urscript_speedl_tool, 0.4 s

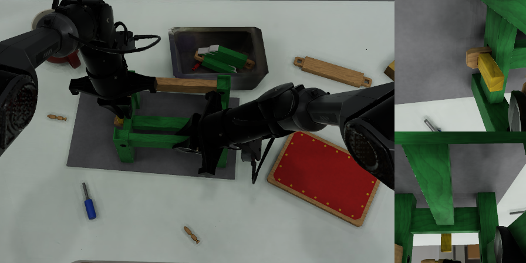R -26 868 360, -68 73 7, -9 1 -100, 14. L -127 854 416, 16 97 -17, 98 -17 -6, 6. Camera 955, 0 92 40, 100 0 0

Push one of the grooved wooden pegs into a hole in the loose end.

speedl(in_tool([0.000, 0.000, 0.000, 0.00, 0.00, 0.00]), a=5) # right
rq_move(255) # right
speedl(in_tool([0.004, -0.001, -0.001, 0.00, 0.00, 0.00]), a=5) # left
rq_move(255) # left
